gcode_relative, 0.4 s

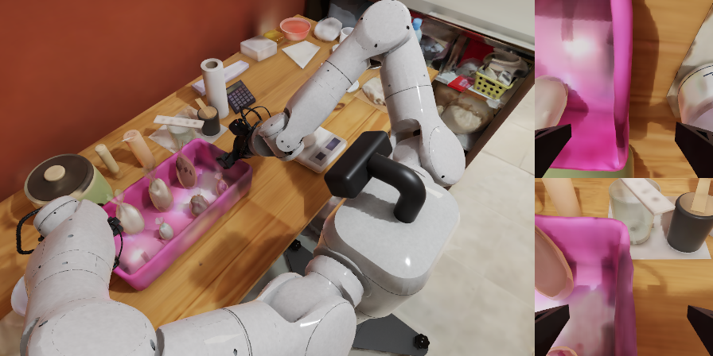R 474 -86 132, 74 7 -67, 9 -100 0, 89. L 488 357 148, 42 4 -91, -9 100 0, 89. Camera -28 321 868, 39 -45 -81, -76 -65 0

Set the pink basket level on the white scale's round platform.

T1 G91 G1 X5.4 Y0.1 Z-4.4 A-0.1 B-0.1 C0.1 S45.9
T2 G91 G1 X3.2 Y1.0 Z-6.7 A0.1 B0.0 C0.0 S46.3
